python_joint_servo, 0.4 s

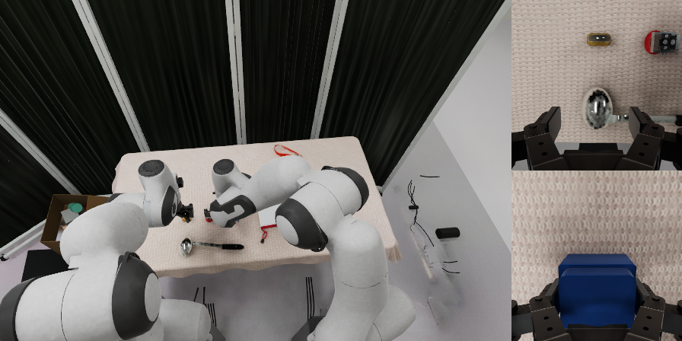R joints 27 31 12 -120 -12 150 85, 449 115 30, 0 0 -100, -99 -12 0, 58. L joints -2 -18 10 -162 5 144 -48, 358 293 152, -1 0 -100, 11 -99 0, 62. Camera -105 11 1156, 56 0 -83, 0 -100 0
right.servo_j([0.465, 0.532, 0.202, -2.097, -0.204, 2.612, 1.492])
right.gripper.move(0.058)
left.servo_j([-0.042, -0.316, 0.175, -2.825, 0.087, 2.507, -0.839])
left.gripper.move(0.062)

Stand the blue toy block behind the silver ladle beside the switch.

right.servo_j([0.463, 0.526, 0.203, -2.105, -0.204, 2.614, 1.491])
right.gripper.move(0.085)
